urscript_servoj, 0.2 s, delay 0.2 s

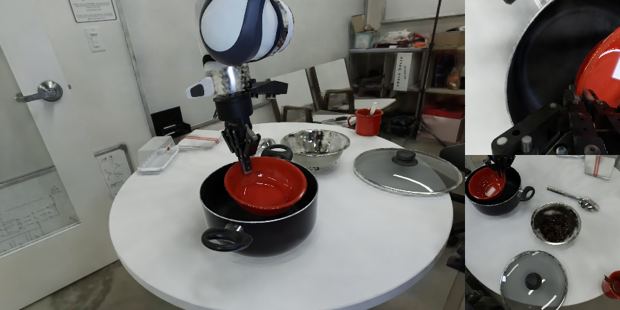R joints 14 40 -1 -104 5 137 -65, 596 157 126, -13 3 -99, -96 26 13, 5. Camera 234 529 400, 66 -62 -42, -72 -69 -12
servoj([0.2464, 0.6982, -0.0106, -1.8118, 0.0828, 2.3915, -1.1284])
rq_move(239)

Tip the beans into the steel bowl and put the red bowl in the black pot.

servoj([0.2385, 0.8091, -0.0026, -1.7342, 0.0855, 2.4246, -1.1384])
rq_move(255)
